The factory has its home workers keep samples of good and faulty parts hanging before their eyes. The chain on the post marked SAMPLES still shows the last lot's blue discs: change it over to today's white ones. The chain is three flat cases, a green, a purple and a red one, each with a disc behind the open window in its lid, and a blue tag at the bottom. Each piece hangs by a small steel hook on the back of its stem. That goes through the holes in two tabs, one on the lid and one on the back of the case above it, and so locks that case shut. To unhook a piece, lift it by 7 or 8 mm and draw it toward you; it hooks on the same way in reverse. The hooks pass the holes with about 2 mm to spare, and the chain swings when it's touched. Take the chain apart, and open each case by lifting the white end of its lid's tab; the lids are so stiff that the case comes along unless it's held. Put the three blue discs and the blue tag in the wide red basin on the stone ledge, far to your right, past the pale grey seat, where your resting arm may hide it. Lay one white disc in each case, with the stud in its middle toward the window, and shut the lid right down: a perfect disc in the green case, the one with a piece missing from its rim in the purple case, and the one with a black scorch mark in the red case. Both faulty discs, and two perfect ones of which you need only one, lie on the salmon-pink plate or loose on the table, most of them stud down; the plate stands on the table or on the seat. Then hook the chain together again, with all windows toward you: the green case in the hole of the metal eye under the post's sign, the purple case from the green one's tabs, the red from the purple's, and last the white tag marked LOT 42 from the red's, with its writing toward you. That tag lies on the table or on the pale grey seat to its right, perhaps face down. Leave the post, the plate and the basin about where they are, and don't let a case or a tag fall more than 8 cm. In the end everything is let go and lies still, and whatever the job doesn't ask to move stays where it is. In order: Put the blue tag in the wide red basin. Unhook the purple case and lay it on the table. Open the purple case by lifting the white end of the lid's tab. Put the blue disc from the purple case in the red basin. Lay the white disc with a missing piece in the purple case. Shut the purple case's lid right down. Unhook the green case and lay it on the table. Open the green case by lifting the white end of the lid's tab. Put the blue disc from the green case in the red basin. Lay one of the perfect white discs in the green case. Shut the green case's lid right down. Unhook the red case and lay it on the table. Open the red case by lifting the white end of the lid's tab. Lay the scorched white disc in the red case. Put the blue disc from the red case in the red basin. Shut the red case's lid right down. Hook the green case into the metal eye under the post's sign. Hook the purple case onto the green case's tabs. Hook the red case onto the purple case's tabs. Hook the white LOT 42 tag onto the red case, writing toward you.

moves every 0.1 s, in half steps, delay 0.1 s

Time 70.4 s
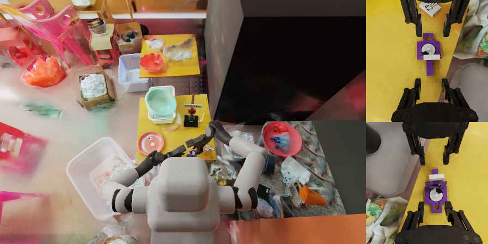C564 R522845359463591482458502591036e591744320 L505852352565570529541499409036e410769284

hold
R486496497493500514500 L512510507502498500500
R473490491488498529500 L527520517502494500500
R475494491486500531500 L531516512
R473496489484500531500 L525512511
R473498491487500523500 L517510511
R479500491491500515500 L517506509
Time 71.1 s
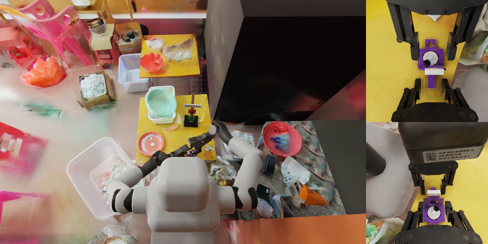C564 R514842357442576471456501590036e587748319 L511856356565570531544500410036e416772286

R483500491493500512500 L512504505
R488502493496500506500 L506502502
R490504493
R486502493
R485502491
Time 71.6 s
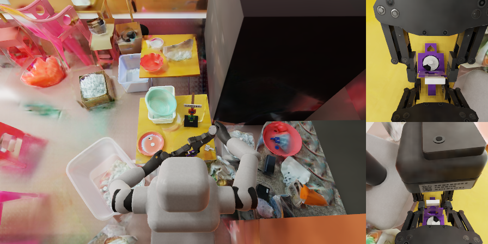C564 R511842355438572469456501590036e585750319 L513857356565570531544499410036e418772287

R487502491
R492502492
R496502494 L500500500500500500464
R500504496 L500500500500500500464
R500504496 L500500500500500500478
